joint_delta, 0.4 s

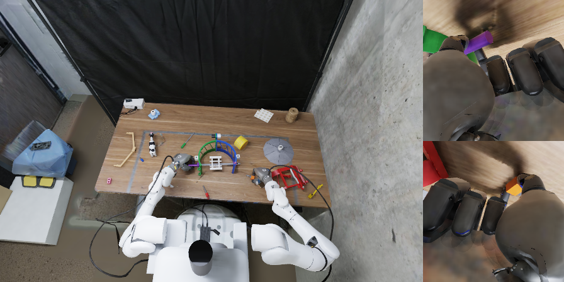R joints -80 -63 -11 -123 -27 -26 14, 432 -262 12, 1 3 -100, -98 21 0, 20, tips -70 -148 229, -68 -177 229, -31 -138 134, -12 -143 127, 7 -146 125. L joints 66 28 11 -106 48 -3 -21, 494 128 26, 4 -39 -92, 100 8 1, 14, tips -49 158 217, -49 182 219, -18 147 127, 0 153 117, 17 159 112. Camera -125 -11 1378, 51 2 -86, 5 -100 1

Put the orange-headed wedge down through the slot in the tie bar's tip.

R511448521565535658493480l500500500 L500500500500500500500486t500500500i500500500r500500500
